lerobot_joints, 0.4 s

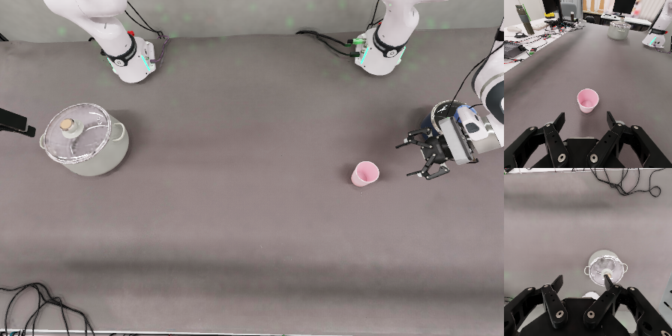R joints -3 4 4 -89 2 84 2, 537 -504 451, -15 4 -99, 0 -100 -5, 89. L joints 1 11 11 -133 -59 121 128, 501 466 155, 8 -71 -70, -96 -23 13, 88. Camera 802 32 935, -35 -4 -94, 0 100 -4
{"right_j1.pos": -3.1, "right_j2.pos": 3.6, "right_j3.pos": 3.8, "right_j4.pos": -89.0, "right_j5.pos": 2.2, "right_j6.pos": 84.1, "right_j7.pos": 1.6, "right_grip.pos": 100, "left_j1.pos": 1.1, "left_j2.pos": 11.2, "left_j3.pos": 10.9, "left_j4.pos": -133.2, "left_j5.pos": -59.1, "left_j6.pos": 121.2, "left_j7.pos": 127.6, "left_grip.pos": 100}

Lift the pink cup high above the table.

{"right_j1.pos": -3.1, "right_j2.pos": 3.6, "right_j3.pos": 3.8, "right_j4.pos": -89.0, "right_j5.pos": 2.2, "right_j6.pos": 84.1, "right_j7.pos": 1.6, "right_grip.pos": 100, "left_j1.pos": 3.9, "left_j2.pos": 20.8, "left_j3.pos": 9.9, "left_j4.pos": -127.2, "left_j5.pos": -63.2, "left_j6.pos": 114.1, "left_j7.pos": 142.6, "left_grip.pos": 100}
